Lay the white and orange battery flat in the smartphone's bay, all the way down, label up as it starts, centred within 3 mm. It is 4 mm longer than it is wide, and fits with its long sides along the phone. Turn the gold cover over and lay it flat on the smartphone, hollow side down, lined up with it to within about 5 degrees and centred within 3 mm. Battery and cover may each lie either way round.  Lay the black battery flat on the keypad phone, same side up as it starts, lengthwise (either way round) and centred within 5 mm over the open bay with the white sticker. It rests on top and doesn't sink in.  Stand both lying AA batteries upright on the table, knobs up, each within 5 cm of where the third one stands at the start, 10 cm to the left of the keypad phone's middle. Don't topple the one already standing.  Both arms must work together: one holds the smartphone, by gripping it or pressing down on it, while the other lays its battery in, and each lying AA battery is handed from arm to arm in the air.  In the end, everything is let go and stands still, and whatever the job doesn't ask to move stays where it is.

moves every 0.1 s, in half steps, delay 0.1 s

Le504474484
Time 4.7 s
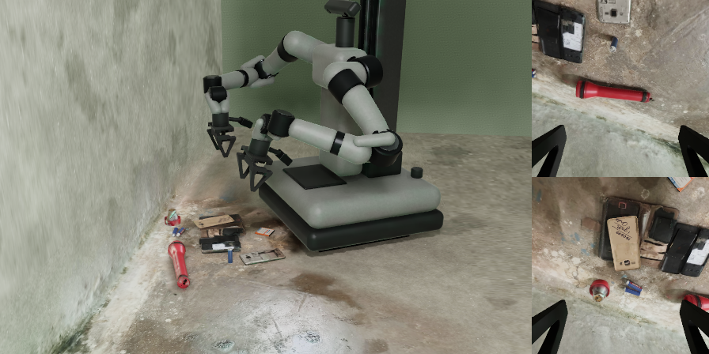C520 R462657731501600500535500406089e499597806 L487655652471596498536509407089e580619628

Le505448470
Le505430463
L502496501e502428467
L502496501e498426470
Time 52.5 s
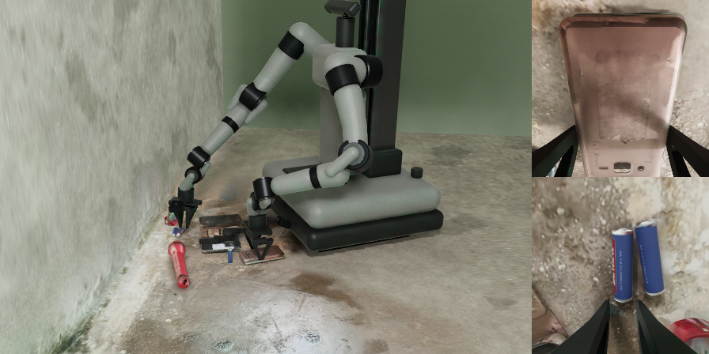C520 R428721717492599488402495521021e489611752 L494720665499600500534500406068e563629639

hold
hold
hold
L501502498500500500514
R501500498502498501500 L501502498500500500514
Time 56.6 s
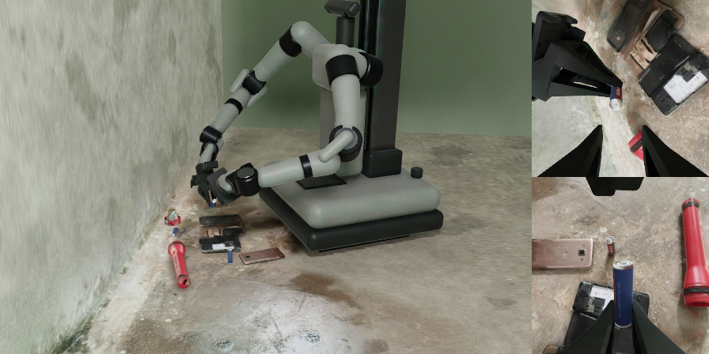C520 R458685682524568431406500466013e489603779 L464672669474565571559569458031e554618632

R508498496 L495508513
R508498496 L493508512
R505500498 L491508512
L495506509
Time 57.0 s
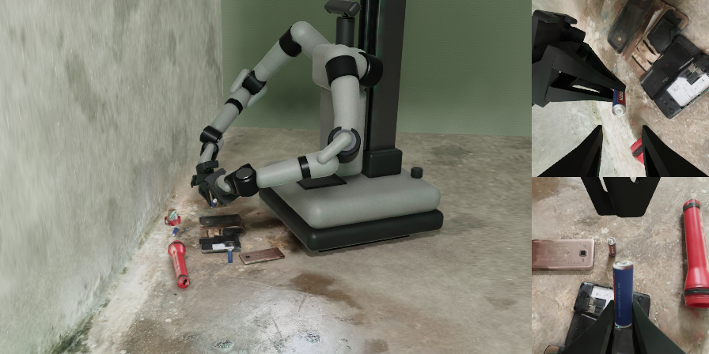C520 R458685682525568431406500466013e489603779 L463674671474565571559569458031e553619634

L497502503
hold
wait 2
L496506505504498501500
L494510511
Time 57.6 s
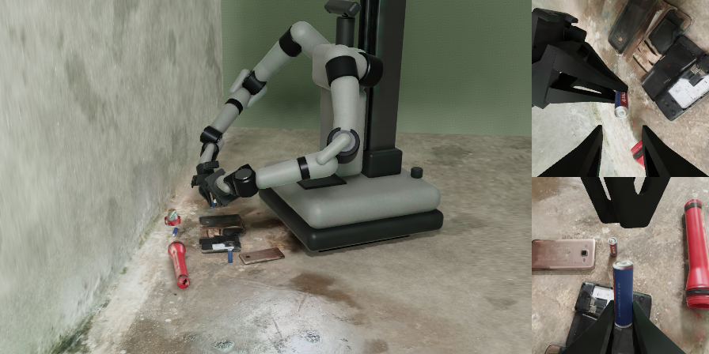C520 R458685682525567431406500466013e489604779 L463674672474565571559569459031e553620635

L492520523
L488524527
L488522527
L489518524
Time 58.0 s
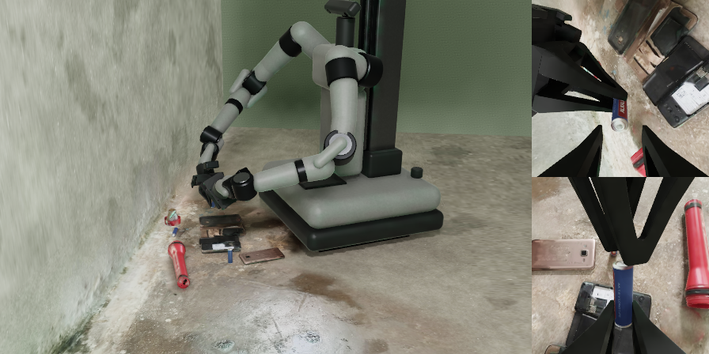C520 R458685682525567431406500466013e489604779 L461679676473565572560569460031e551622637

L492512516
L494508511
L498502506
hold
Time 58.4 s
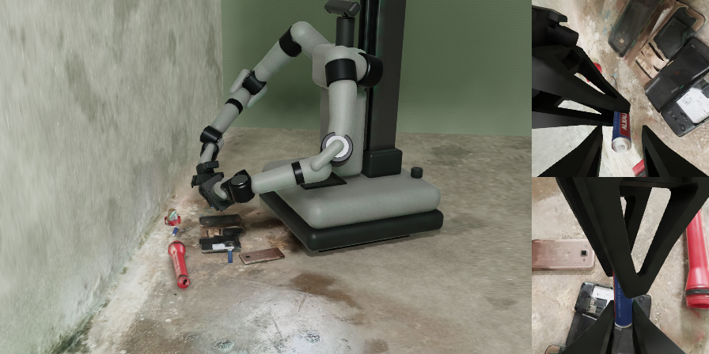C520 R458685682525567431406500466013e489604779 L460681679473564572559570460031e549624640

L500500500502498501476
L501500498502498501476
L499500497500498500488
L501500498500498500495
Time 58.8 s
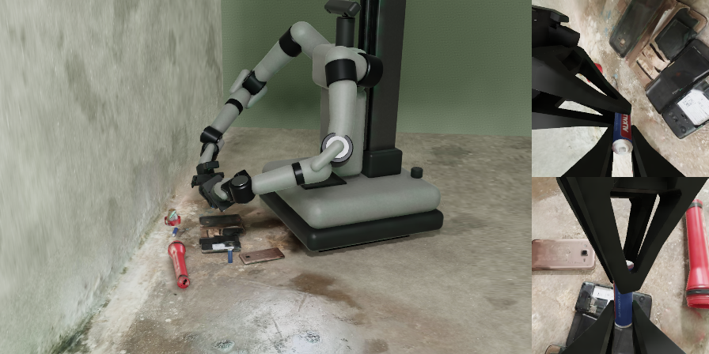C520 R458685682525568431406500465013e489604779 L460681679473564572560570461013e549625640

L498500499500498500495
L498500499500500500495
R500498500500500500518
R500498500500500500518
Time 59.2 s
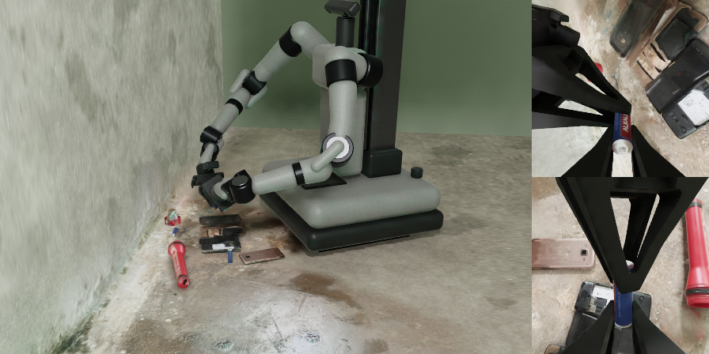C520 R458685682525568431406500465013e489604779 L459681680473564572560570461013e550625640

R500500500500500500515
hold
R496498516 L505496493
R491498531 L507488486
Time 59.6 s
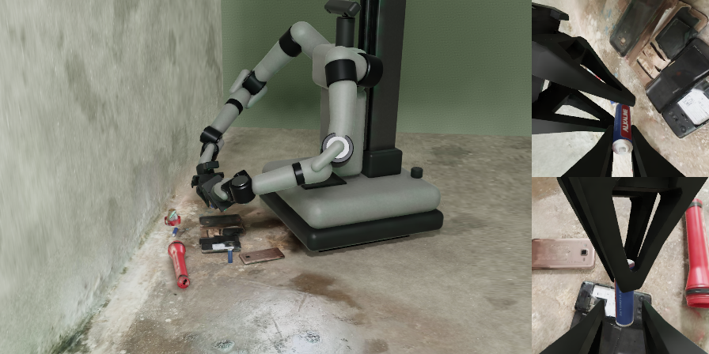C520 R458685683525568431406500465029e489603779 L459681679472564572560570461013e550625640

R471508549508508501500 L508498477488504498490
R454516556514514503500 L508510471474508495490
R458512540512512502500 L502508482478508496490
R453520534516518504500 L502514482476508495490
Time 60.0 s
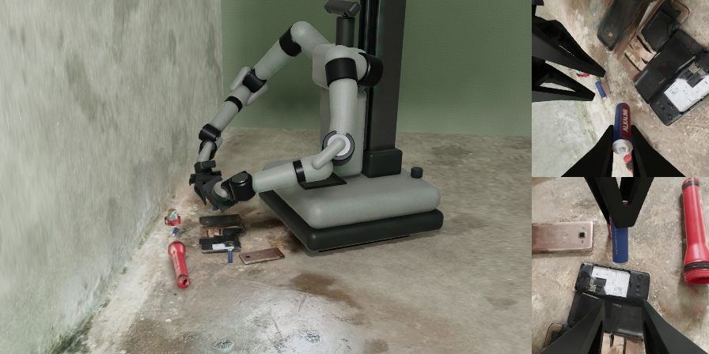C520 R454687690523571433405501469029e489602782 L461682675475570567560565454013e550623638

R444530537523524506500 L507526475469510493490
R454524528518518504500 L505520481474508495490
R456522522518516504500 L501516479476508495490
R448528526521522506500 L503522474469510493490
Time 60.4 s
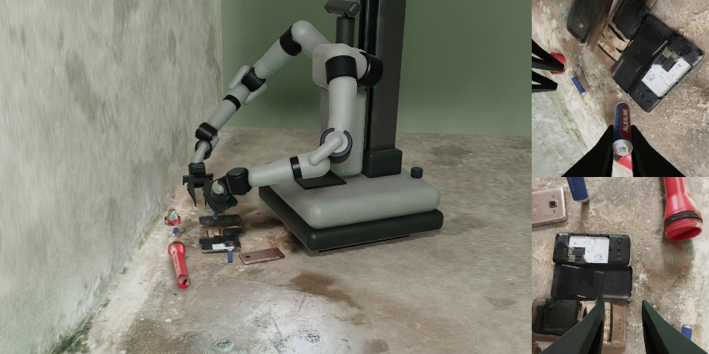C520 R446692698513580441402503481029e488601781 L462686671481581556560554441013e548620637

R455520520517518506500 L503518480474508495490
R454520521517516506500 L501518481476508495490
R447528528523520506500 L505524476470510493490
R453522523517518506500 L501516485476508495490
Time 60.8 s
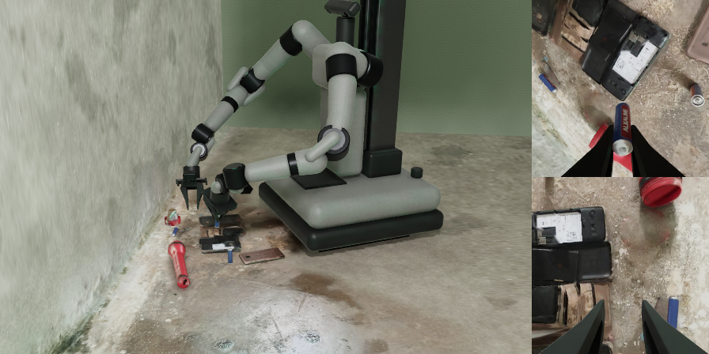C520 R437698703505588452400502494029e487602776 L463690666488591540558539429013e547619637

R456520520517516506500 L499516485476506495490
R447528528521520506500 L502524477470508493490
R458522523517518506500 L501516485476508495490
R463526514515516506500 L500516483474508495490
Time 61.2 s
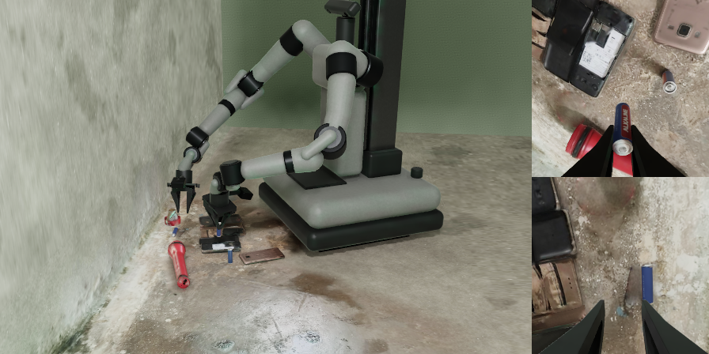C520 R428703709497593464400499507029e486603769 L464695661493597524555523420013e544618638

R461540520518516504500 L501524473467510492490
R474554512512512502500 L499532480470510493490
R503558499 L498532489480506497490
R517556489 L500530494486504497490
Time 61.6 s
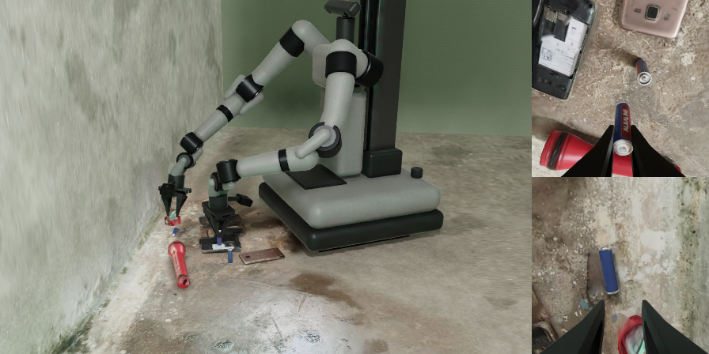C520 R419710713489596474402493517029e486606758 L464700656498600505551505414013e541618640

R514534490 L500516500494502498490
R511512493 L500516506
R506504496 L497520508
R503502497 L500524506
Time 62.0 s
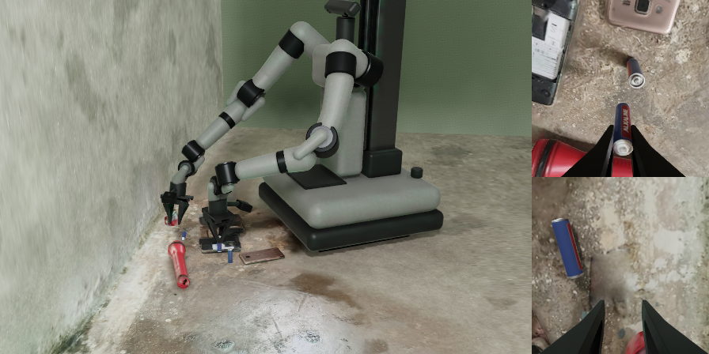C520 R421715713490596474402495517029e487609753 L464704655499600500550500414013e540618642

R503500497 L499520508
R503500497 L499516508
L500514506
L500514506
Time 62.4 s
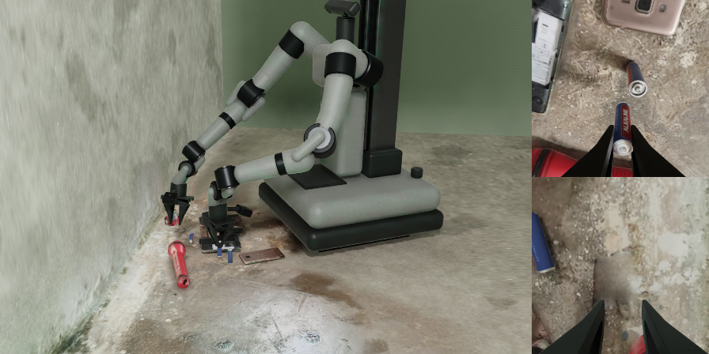C520 R422715713491596474401495516029e487609753 L464708655499600500550500414013e538619644

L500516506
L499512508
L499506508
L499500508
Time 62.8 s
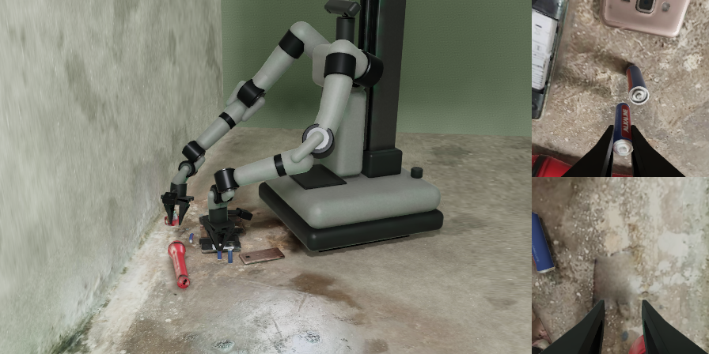C520 R422715713491596474401495516029e487609753 L464710655500600500550500414013e537620645

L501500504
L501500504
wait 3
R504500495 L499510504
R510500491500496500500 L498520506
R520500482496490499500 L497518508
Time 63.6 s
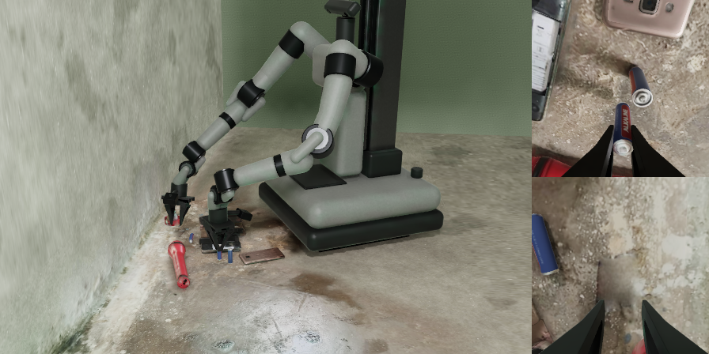C520 R423716711492596473401496515029e487609753 L464711655499600500550500413013e537620646

R524498481494488498500 L500512506
R532500478494488498500 L497504501
R537500475492486497500
R538500471492486499500 L498500499498500499515
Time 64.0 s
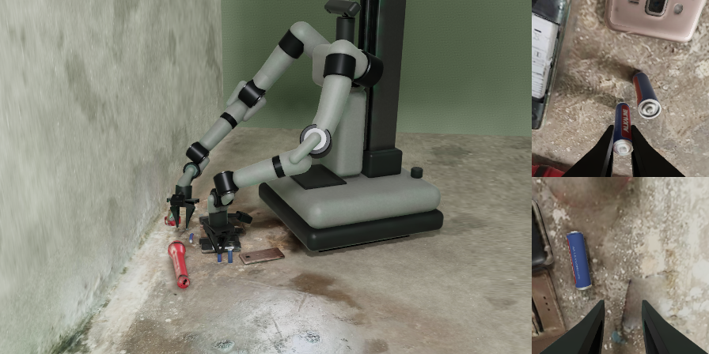C520 R429715706496595469400498506029e488610756 L464713656500600500550501413013e536621648

R537504475492486499500 L497498501498500499515
R530506483494488498500 L497498501499500502513
R525508490495492496500
R514504497 L501484498
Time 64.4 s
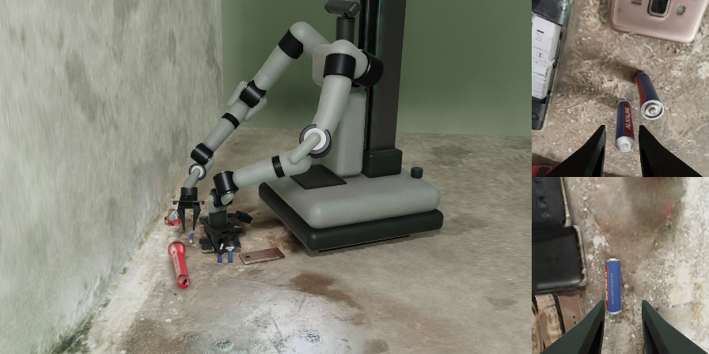C520 R435715700500593464400499497029e488610759 L464713657499600501550501413026e536621647

R508506503 L501466496
R505516504 L501444496504498501500
R505526504 L503432497508498501500
R506524507 L503452492
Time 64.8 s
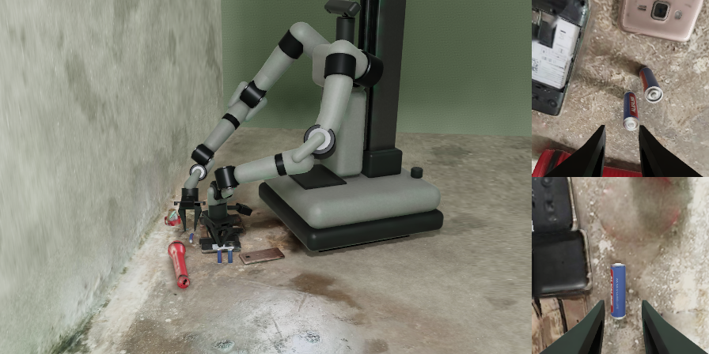C520 R436715699501593463400499495029e488611759 L464707658499600503550503414026e538620645

R508520501 L501458496516496504500
R503518499 L503456510530492507500
R501518503 L505450510537488509500
R508518503 L505450508535488509500
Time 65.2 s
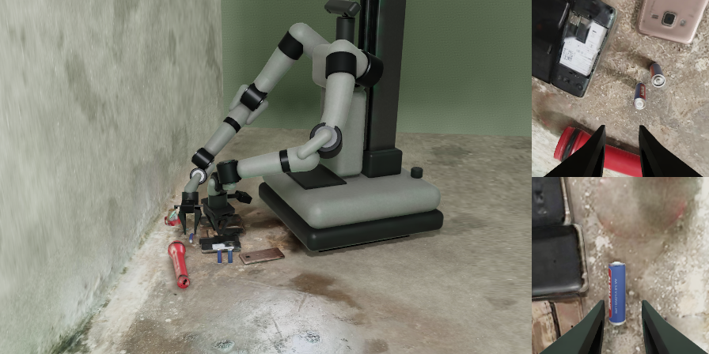C520 R436719700501593463400499495029e489613756 L463696659495598518554518418026e543618639

R506512500 L508452514538490507500
R504506501 L505452515538490507500
R503504503500500500477 L504450512538490507500
R503504503500500500477 L505448515538490507500
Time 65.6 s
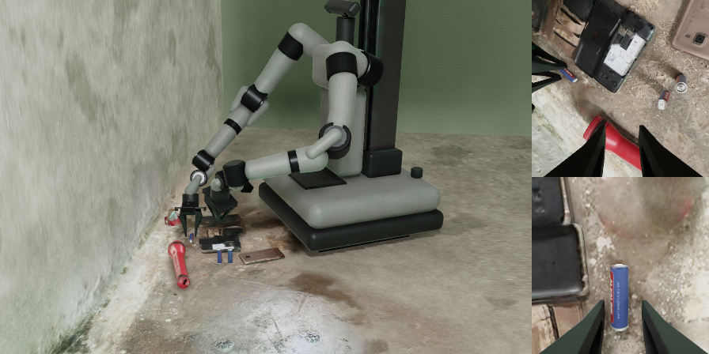C520 R436721700501593463400499495023e490613754 L464686662487590543558542430026e548617635

R502504505501502498489 L505448515537490509500
R504504501501502498495 L505448515537490509500
R503504503500500500495 L505454517536490507500
R504504501500500500495 L504458518534490506500
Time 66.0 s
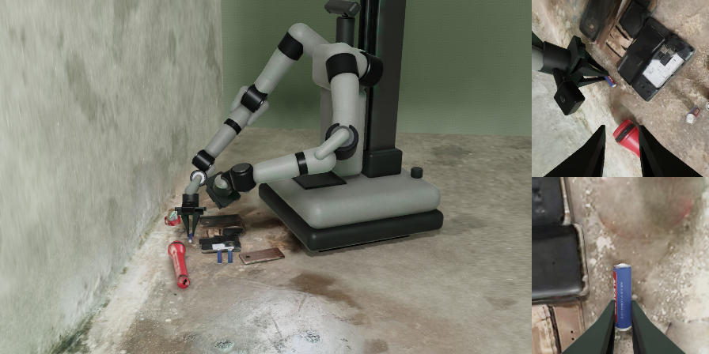C520 R436721699501593463400499495012e490613754 L464676665478575563560561448026e552617633

R503494503 L497486531523494506500
R502486505 L491516542511498504500
R498462506 L494520534
R487440506 L495504524
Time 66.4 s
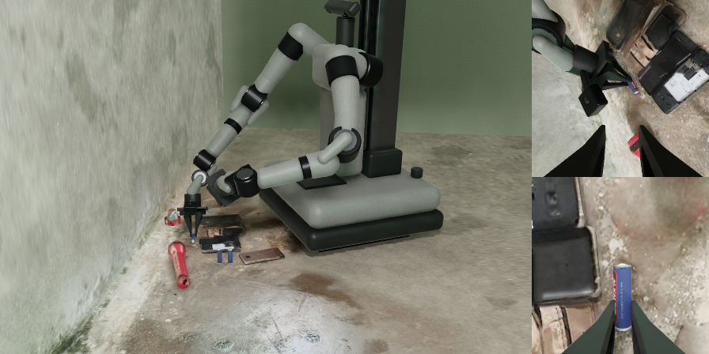C520 R439721699503593462400501495012e490613756 L463673669473566570560569458026e554619633

R487428495490496503490 L499500504
R496430488482492502490
R516444485475490499490
R528450481470486495490
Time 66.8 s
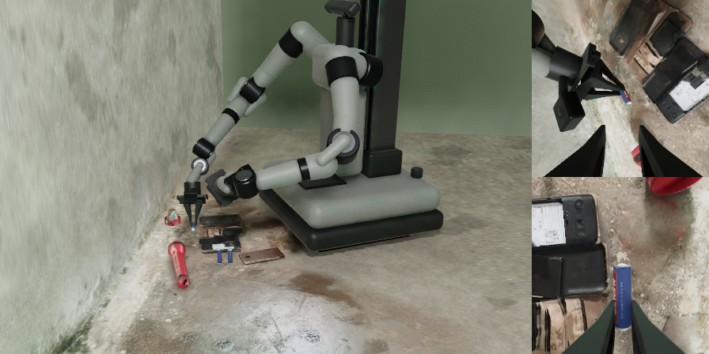C520 R440708697505589455400502492012e488608766 L463674673474564572559570459026e553620635

R532450476468486495490
R536454477469486493490
R537452473467486492490e513512539
R538452471467484492490e514516533
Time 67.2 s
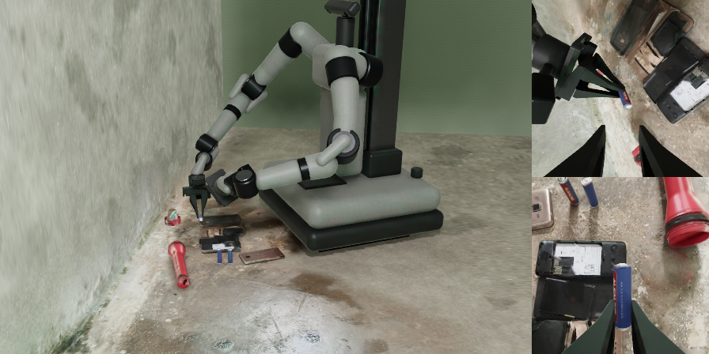C520 R446700692512578439402502483012e489607774 L463674673474564572559570460026e553620635

R532456476468486495490
R528464481474488495490
R521470482480492497490
R509476486488496498490
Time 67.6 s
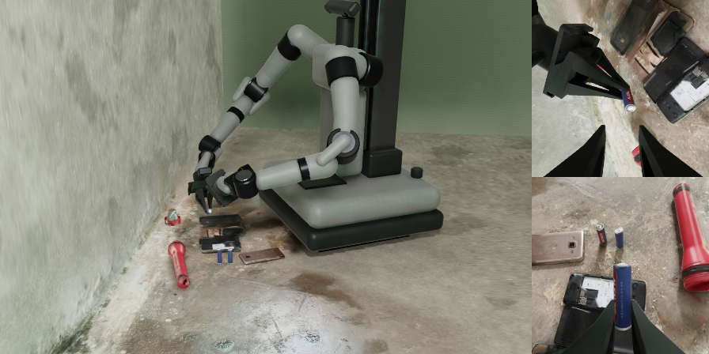C520 R454692686523561425404502472012e491610779 L463674673474564572559570460026e553620635

R507478488488496498490
R508478490488496498490
R508480490488496498490
R509482493490496498490
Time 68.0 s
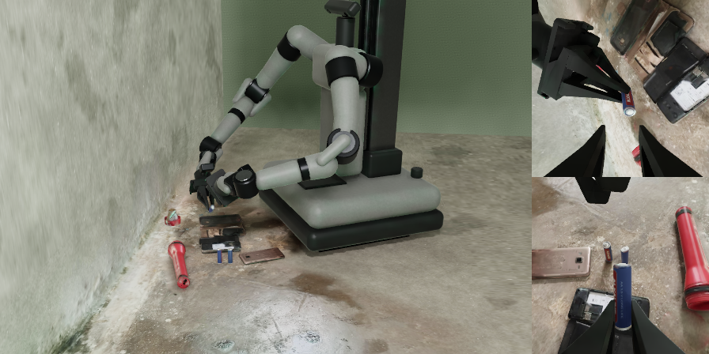C520 R456688684526555421405501469012e492611779 L463674673474564572559570460026e553620635

R505482491492496499490
R505482491492496499490
R503480491492496499490
R503482491492496499490
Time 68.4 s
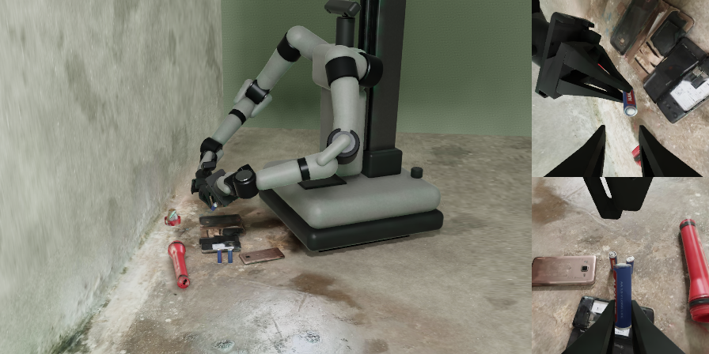C520 R458686683529551419406501467012e492612780 L463674673474564572559570460026e553620635

R500486494494498500490
R497492497
R496494499
R497492497
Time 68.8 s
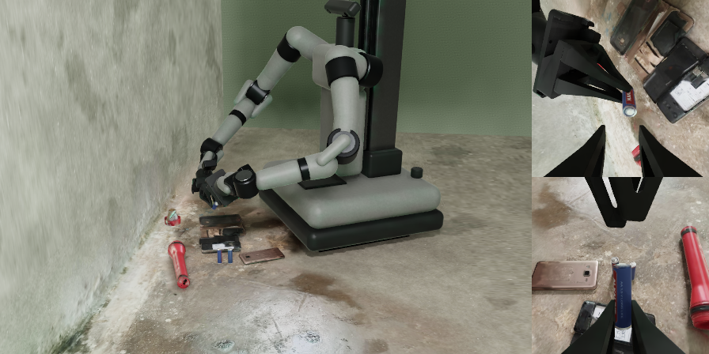C520 R459685683530548418406501466012e493613780 L463674673474564572559570460026e553620635

R496492499
R496494499
R497494497
R499496497
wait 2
L499506504
L497514509503500499500
L491524520
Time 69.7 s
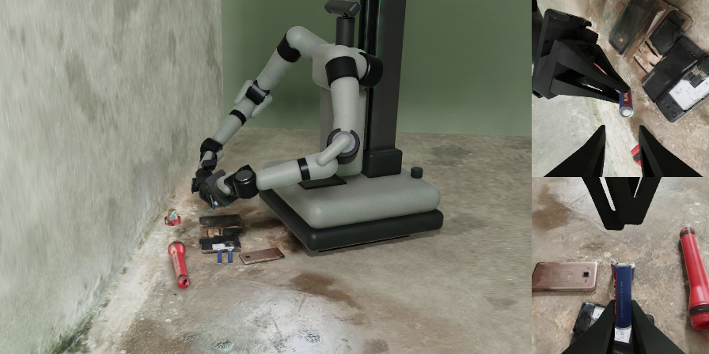C520 R459685682530548417406500466012e493613780 L463675672474565572560569460026e552621635

L486530531506504500500
L486526538506504500500
L488520532
L491508524
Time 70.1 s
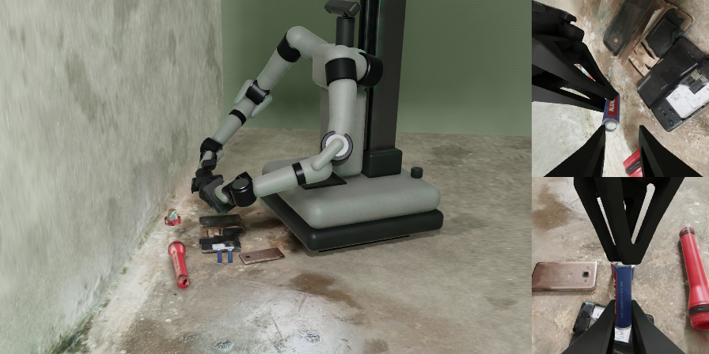C520 R459685683530548418406500466012e493613780 L462682675475564573561569460026e549623639

R502498494 L491504524
R505496491 L497504520
R505496491 L498502516
R506494489 L499500515504500501481
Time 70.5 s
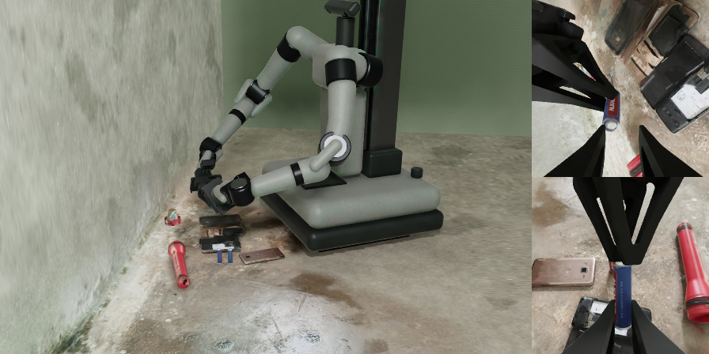C520 R457685684529549418406500467012e493612780 L460682677474564572560569460026e548624641

R506494489 L498500516504502501481
R506494489 L502506513501502498490
R503494491 L505510510
R503494491 L507508511
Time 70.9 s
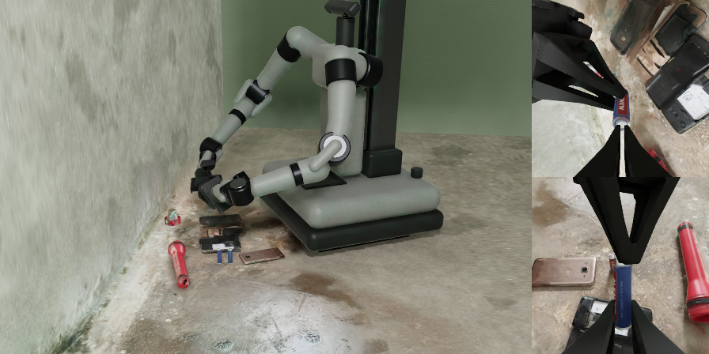C520 R457686684529549418406501467012e493612780 L459681677473562573559571461003e547624641

R503494491 L505508510
R505494491497498501518 L507508511
R503494492497498501518 L507508511
R503494492497500501515 L505506510
R495510513 L501500504
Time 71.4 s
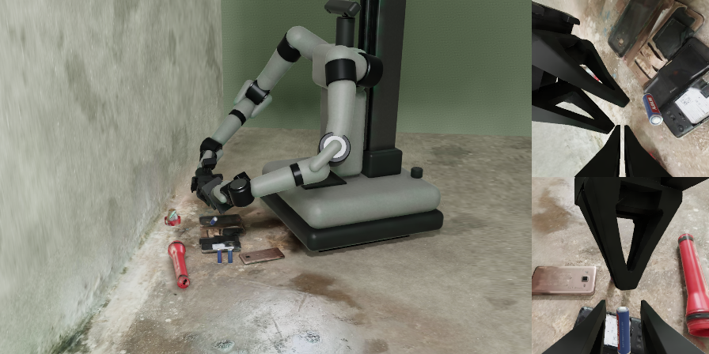C520 R459683680531546417406499465028e493613780 L460682678474563574560570461003e548625641

R486514538506504500500 L500492494
R482510549 L504488489
R488516549515506501500 L508492477491496495500
R494524545522510504500 L511500464480492491500
